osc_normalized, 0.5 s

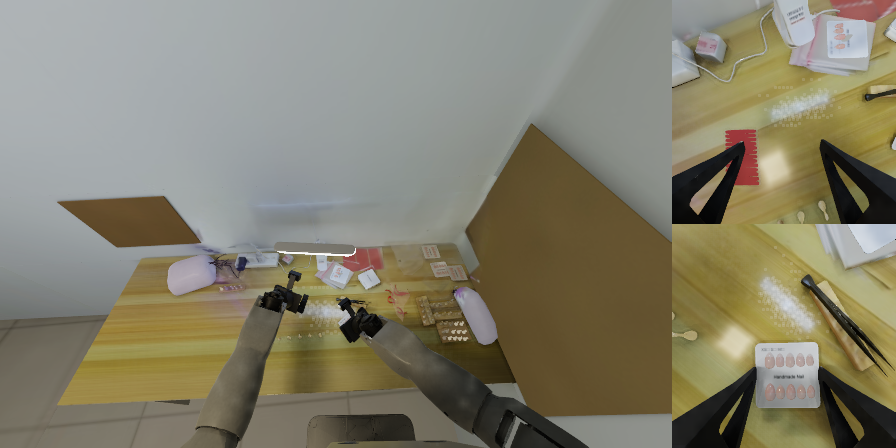R 458 32 17, 36 30 -89, 62 -78 -1, 72. L 544 250 81, 47 -17 -86, -38 -93 -2, 88. Base. Camera 161 61 978, 64 2 -77, -1 -100 -4

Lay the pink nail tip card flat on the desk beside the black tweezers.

[0.011, 0.024, 0.011, 0.010, -0.004, 0.002, -0.33, 0.000, 0.000, 0.000, 0.000, 0.000, 0.000, -0.99, 0.000, 0.000, 0.000]
